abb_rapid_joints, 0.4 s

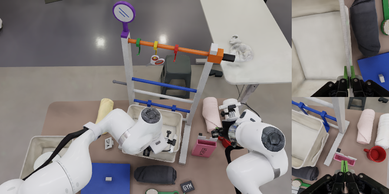R joints 25 -50 -10 -143 -12 123 10, 406 -323 349, 49 13 -86, 22 -97 -2, 0. L joints -40 2 -9 -107 3 110 52, 382 -23 212, 3 1 -100, -98 21 -2, 6. Camera 3 -10 1233, 55 0 -84, -1 -100 0
T_ROB_R: MoveAbsJ [25.4,-50.0,-10.1,-142.6,-11.7,123.0,9.7], vmax, fine, tool0;
T_ROB_R: g_MoveTo 0.0;
T_ROB_L: MoveAbsJ [-40.1,1.9,-9.3,-106.9,3.3,110.1,52.1], vmax, fine, tool0;
T_ROB_L: g_MoveTo 6.3;

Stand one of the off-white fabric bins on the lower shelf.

T_ROB_L: MoveAbsJ [-39.9,5.6,-9.4,-104.0,3.8,111.7,54.8], vmax, fine, tool0;
T_ROB_L: g_MoveTo 0.0;
